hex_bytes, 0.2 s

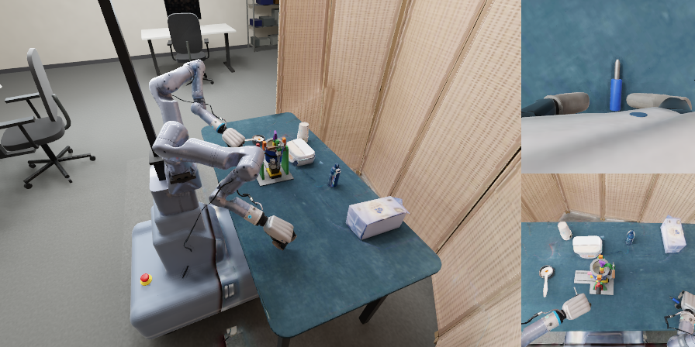R 75 835 572, 4 96 28, 98 2 -22, 38, tips -9 106 114, -24 138 134, -28 82 82, -48 88 81, -64 89 70. L -134 759 1052, 11 98 15, 68 4 -73, 13, tips -17 110 100, -2 124 133, 8 89 66, 27 85 67, 45 85 61. Camera 873, -1 65 76, 100 1 0

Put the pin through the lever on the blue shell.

75E8287CF7B47CC870AA980080080080080080080080080080080080080080080074187B7BA7CD7D9899FFF800800800800800800800800800800800800800800800
